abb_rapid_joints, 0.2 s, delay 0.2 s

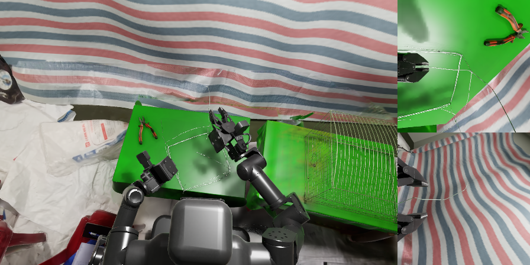R joints -24 -29 42 -93 -57 -5 -10, 618 -69 299, 89 45 8, 45 -83 -33, 45. L joints 13 23 -7 -115 84 35 42, 438 152 81, 68 -28 -68, 25 -77 58, 4. Camera 15 4 1340, 43 0 -90, 2 -100 1
T_ROB_R: MoveAbsJ [-23.7,-29.1,41.7,-93.1,-56.5,-5.4,-9.8], vmax, fine, tool0;
T_ROB_R: g_MoveTo 44.6;
T_ROB_L: MoveAbsJ [12.9,23.0,-7.4,-115.5,84.4,34.9,41.9], vmax, fine, tool0;
T_ROB_L: g_MoveTo 3.7;

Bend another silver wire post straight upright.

T_ROB_R: MoveAbsJ [-21.8,-30.7,41.3,-95.5,-56.9,-5.9,-10.6], vmax, fine, tool0;
T_ROB_R: g_MoveTo 45.2;
T_ROB_L: g_MoveTo 0.0;
